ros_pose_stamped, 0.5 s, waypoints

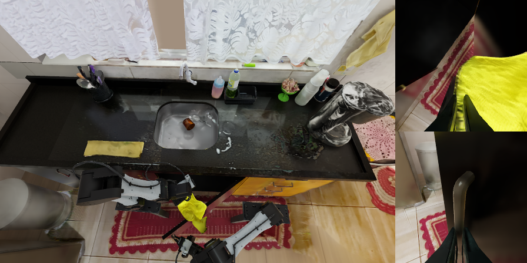R -145 124 -204, 36 89 -27, 93 -37 2, 9. L 68 107 -42, 20 -24 -95, -77 -63 0, 8. Camera -93 14 919, 48 3 -88, 7 -100 0
right_pose: {position: {x: -0.1446, y: 0.1239, z: -0.2043}, orientation: {x: -0.656, y: -0.454, z: -0.505, w: 0.330}}
right_gripper: {position: 0.0090}
left_pose: {position: {x: 0.0681, y: 0.1071, z: -0.0417}, orientation: {x: 0.892, y: -0.423, z: 0.146, w: 0.067}}
left_gripper: {position: 0.0084}

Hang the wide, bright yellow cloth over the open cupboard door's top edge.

right_pose: {position: {x: -0.1446, y: 0.1254, z: -0.2024}, orientation: {x: -0.657, y: -0.449, z: -0.508, w: 0.330}}
right_gripper: {position: 0.0000}
left_pose: {position: {x: 0.0654, y: 0.1179, z: -0.0482}, orientation: {x: 0.891, y: -0.428, z: 0.137, w: 0.063}}
left_gripper: {position: 0.0000}
